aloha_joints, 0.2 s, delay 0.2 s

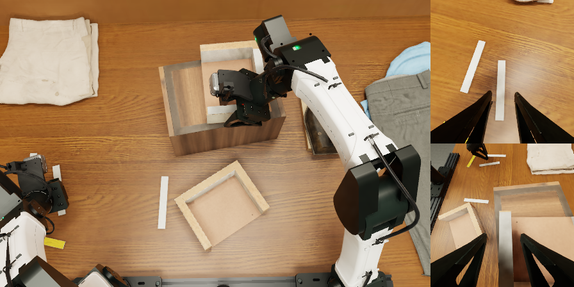R joints 20 116 105 -68 -37 -69, 366 -6 192, -6 63 -78, 100 7 -2, 57. L joints 44 75 31 -16 16 25, 237 415 55, 53 12 -84, 25 -97 2, 38. Camera 27 23 907, 35 0 -94, -2 -100 -1
[0.769, 1.316, 0.533, -0.274, 0.277, 0.438, 0.41, 0.350, 2.027, 1.840, -1.182, -0.654, -1.204, 0.61]

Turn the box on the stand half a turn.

[0.769, 1.316, 0.533, -0.274, 0.277, 0.438, 0.40, 0.343, 2.037, 1.831, -1.170, -0.656, -1.222, 0.63]
